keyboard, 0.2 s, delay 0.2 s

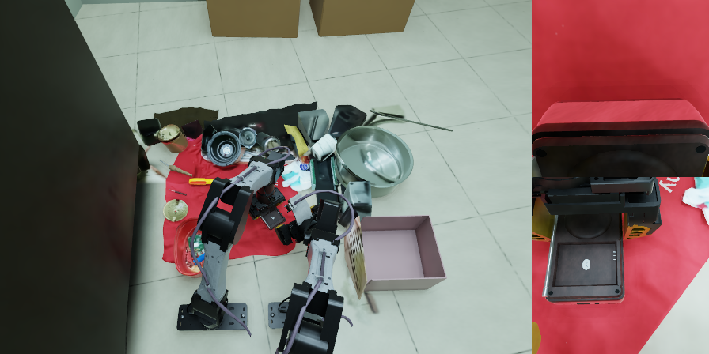R 74 907 421, -40 69 61, 84 1 54, 94. L -16 972 493, -1 100 -4, 83 3 56, 69. Camera 997, -1 84 54, 100 2 0

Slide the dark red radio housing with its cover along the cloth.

R> a2 f12 w2 i1 q2 j1 L> f4 q1 x11
